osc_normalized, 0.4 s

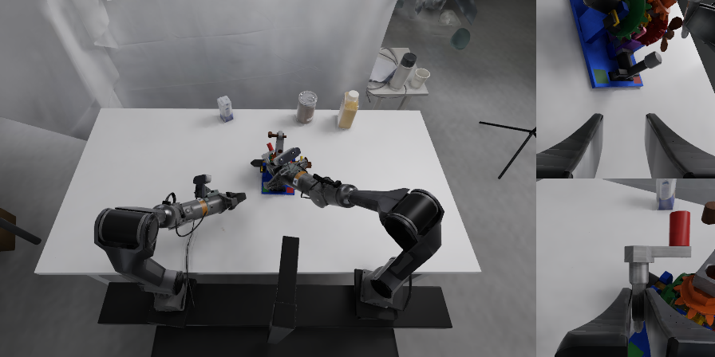R 349 6 152, 67 58 -45, 61 -78 -10, 9. L 267 114 99, 50 -75 -43, -33 -63 70, 28. Camera -173 38 927, 52 -2 -85, -1 -100 2

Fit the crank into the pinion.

[-0.238, 0.136, -0.252, -0.004, -0.015, 0.187, 1.00, 0.004, 0.000, -0.002, -0.003, -0.001, -0.005, 0.49]
